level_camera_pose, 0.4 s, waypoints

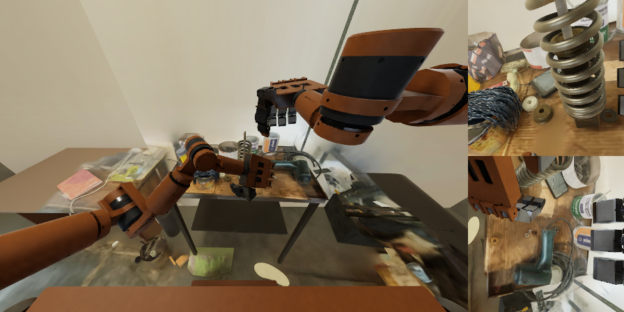R 138 201 442, -4 100 -6, -82 -7 -56, 74, tips -132 -44 138, -175 -128 131, -153 -158 129, -129 -184 116. L 22 450 437, -75 42 50, 53 -7 85, 109, tips -134 43 140, -202 166 115, -178 197 112, -148 220 102. Base. Head 0 36. Camera 543, 0 59 81, 100 0 0
R534550361496600494418493444074t500500500i500500500m500500500r500500500 L505613359425542550553493585109t500500500i500500500m500500500r500500500 B500500500 E500500

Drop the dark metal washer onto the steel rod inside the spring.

R534550361496600494417493444073m499499500 L503615361424542550552493585109
